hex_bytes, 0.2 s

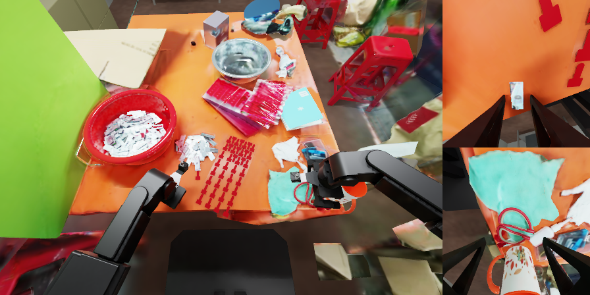R 296 575 169, 0 100 0, 7 0 100, 99. L -175 630 154, 0 100 0, 88 0 -48, 42. Base. Camera 642, -1 87 49, 100 1 0

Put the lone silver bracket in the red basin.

8027E783881B7F47E401A8008008007F87FF7EB94F800800800
